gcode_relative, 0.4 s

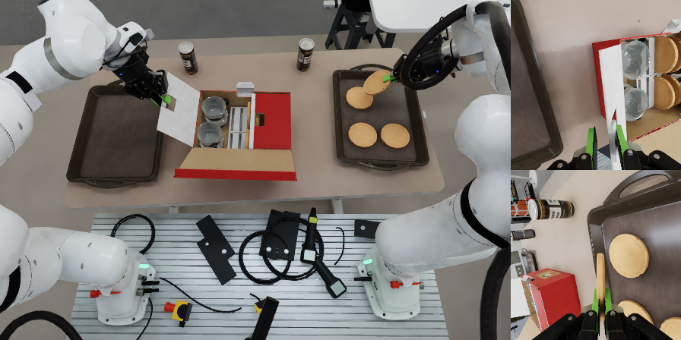R 522 -447 140, 20 67 -71, -19 -68 -70, 8. L 418 238 220, -10 -39 -92, -7 -92 39, 25. Camera -151 -9 959, 42 0 -91, -4 -100 -1

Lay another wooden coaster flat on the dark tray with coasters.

T1 G91 G1 X7.0 Y-51.2 Z-23.1 A3.2 B-0.4 C-0.5 S0.0
